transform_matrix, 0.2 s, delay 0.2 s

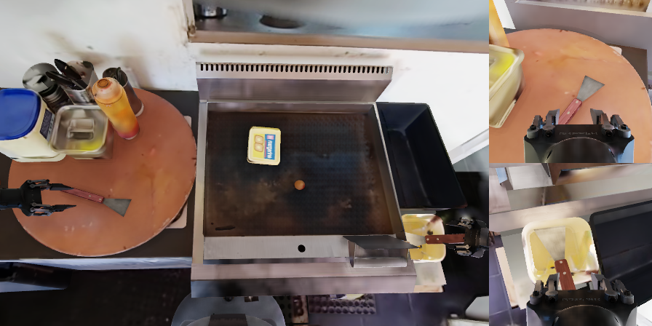R 283 -632 113, 27 2 -96, 94 -23 26, 52. L 402 449 111, 23 -64 -73, -95 -31 -3, 52. Camera 149 0 965, 39 -5 -92, -2 -100 5
right matrix: 0.215 0.938 0.273 0.283 0.973 -0.230 0.025 -0.632 0.086 0.260 -0.962 0.113; gripper: 0.052
left matrix: 0.205 -0.951 0.231 0.402 -0.702 -0.307 -0.643 0.449 0.682 -0.030 -0.731 0.111; gripper: 0.052

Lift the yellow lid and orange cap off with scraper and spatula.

right matrix: 0.068 0.976 0.205 0.278 0.992 -0.045 -0.115 -0.639 -0.103 0.212 -0.972 0.098; gripper: 0.051
left matrix: 0.104 -0.990 0.091 0.424 -0.755 -0.138 -0.642 0.454 0.648 -0.002 -0.762 0.092; gripper: 0.051
